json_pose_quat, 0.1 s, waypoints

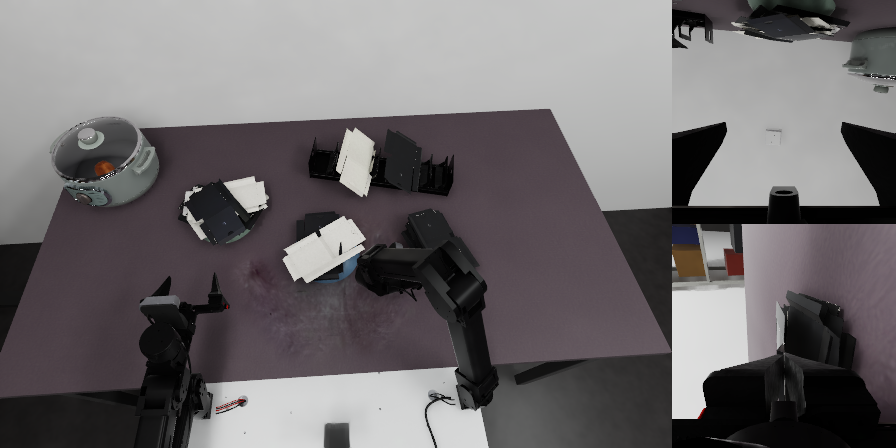R 298 -281 65, 34 -87 -37, -11 35 -93, 0. L 243 319 183, 99 0 -14, -1 100 -9, 106. Camera -97 -3 986, 51 -1 -86, -3 -100 -1
{"right": {"position": [0.298, -0.281, 0.065], "rotation": [0.111, -0.141, 0.814, -0.552], "gripper": 0.000}, "left": {"position": [0.243, 0.319, 0.183], "rotation": [0.653, -0.032, 0.756, -0.030], "gripper": 0.106}}

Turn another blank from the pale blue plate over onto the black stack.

{"right": {"position": [0.295, -0.283, 0.065], "rotation": [0.103, -0.145, 0.814, -0.553]}}
